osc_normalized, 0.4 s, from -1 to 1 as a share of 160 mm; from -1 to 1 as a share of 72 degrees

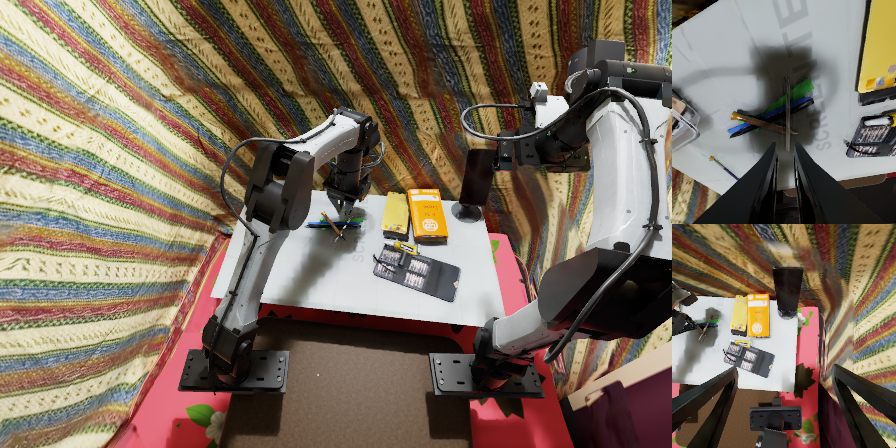R 279 -294 310, 47 1 -88, -1 -100 -1, 98. L 376 33 71, -8 5 -100, -41 -91 -1, 19. Camera -229 43 746, 64 1 -77, 2 -100 0

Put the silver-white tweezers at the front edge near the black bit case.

[0.000, 0.000, 0.000, 0.000, 0.000, 0.000, -1.00, -0.003, -0.002, -0.061, 0.000, 0.000, 0.000, 0.62]
